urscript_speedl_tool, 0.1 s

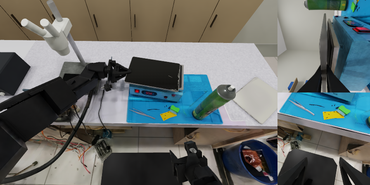R 154 518 44, -17 71 68, 97 -1 25, 60. L -46 460 381, 100 -1 -2, 1 100 -1, 8. Base. Camera 587, 0 86 50, 100 0 0

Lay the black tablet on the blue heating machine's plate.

speedl(in_tool([0.000, 0.000, 0.000, 0.00, 0.00, 0.00]), a=5) # right
rq_move(101) # right
speedl(in_tool([-0.045, 0.005, 0.005, 0.05, -0.01, 0.07]), a=5) # left
rq_move(255) # left
set_base([0.000, 0.000, 0.00])
